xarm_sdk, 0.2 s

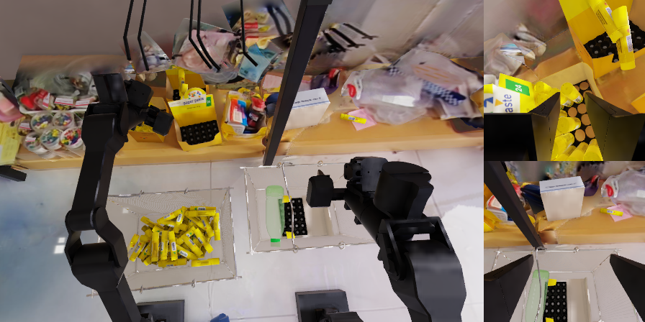R 349 -241 323, 74 1 -68, -2 -100 -3, 86. L 618 250 226, 70 -3 -71, -37 -87 -32, 27. Camera 202 -12 814, 36 -2 -93, -6 -100 0
right.set_servo_cartesian([348.8, -240.9, 322.9, -177.8, -47.3, -2.6])
right.set_gripper_position(850)
left.set_servo_cartesian([618.4, 249.5, 225.8, -155.7, -38.5, -38.7])
left.set_gripper_position(267)

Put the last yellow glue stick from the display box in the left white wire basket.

right.set_servo_cartesian([348.8, -241.0, 323.1, -177.8, -47.3, -2.6])
left.set_servo_cartesian([619.7, 249.9, 225.8, -155.2, -38.6, -39.4])
left.set_gripper_position(264)
